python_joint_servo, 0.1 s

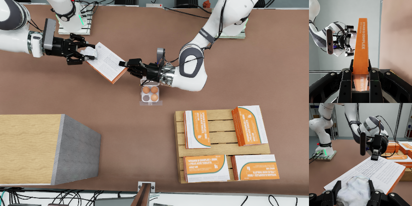R joints 19 -10 -12 -140 75 107 -127, 428 -236 357, -6 94 -33, 100 6 0, 53. L joints -22 35 -17 -97 -99 115 -136, 475 -108 333, -22 -98 -1, 0 1 -100, 26. Camera 876 35 1040, -32 0 -95, -2 100 0
right.servo_j([0.335, -0.174, -0.215, -2.437, 1.302, 1.860, -2.224])
right.gripper.move(0.053)
left.servo_j([-0.387, 0.607, -0.296, -1.687, -1.736, 2.007, -2.380])
left.gripper.move(0.026)

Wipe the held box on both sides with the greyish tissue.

right.servo_j([0.361, -0.101, -0.202, -2.367, 1.340, 1.888, -2.218])
right.gripper.move(0.013)
left.servo_j([-0.386, 0.625, -0.306, -1.660, -1.737, 1.998, -2.389])
left.gripper.move(0.000)
